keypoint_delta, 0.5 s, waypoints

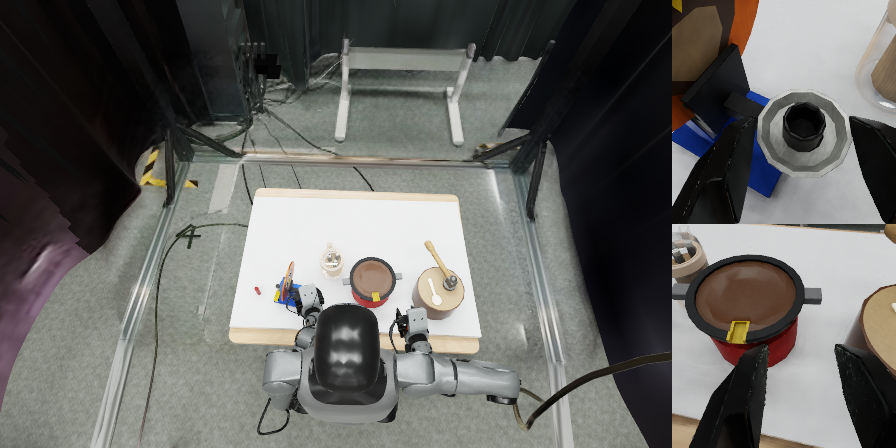R 194 1037 318, -15 43 89, 99 1 16, 37. L -94 1132 406, -22 52 83, 97 0 26, 53. Camera 1224, 0 87 50, 100 0 0

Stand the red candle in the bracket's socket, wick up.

R500500500494500500503500501 L496480483522500500505501507
